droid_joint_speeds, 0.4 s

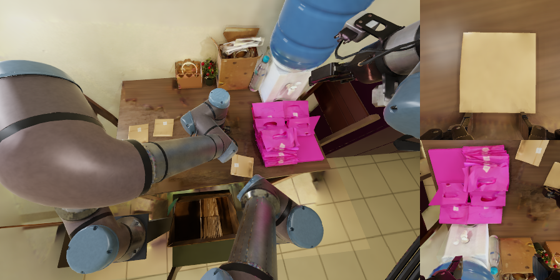R joints 46 -127 110 -95 -71 -40, 372 -367 443, 49 -2 -87, 0 100 -2, 88. L joints 34 -62 108 -135 -90 -42, 429 -87 9, 0 0 -100, 22 97 0, 63. Camera 71 -7 769, 40 -7 -91, -9 -100 3

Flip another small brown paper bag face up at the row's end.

[0.00, 0.00, 0.00, 0.00, 0.00, 0.00, 0.00, -0.07, -0.08, 0.14, -0.05, 0.00, -0.05, 0.29]
